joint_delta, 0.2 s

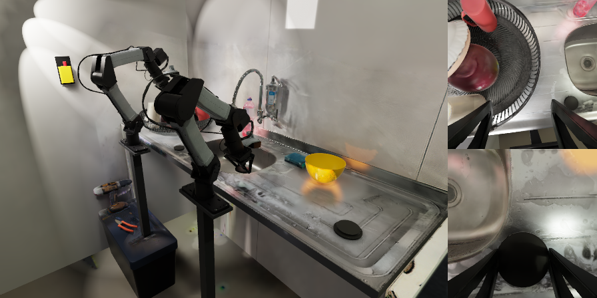R joints 16 61 28 -37 8 16, 211 -275 175, 37 -4 -93, -3 -100 3, 62. L joints 17 61 69 -69 11 19, 243 349 365, 51 -5 -86, -9 -100 0, 72. Camera -460 -996 664, 57 72 -39, 78 -62 0

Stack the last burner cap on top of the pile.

R403472518527488465497 L500500500500500500501
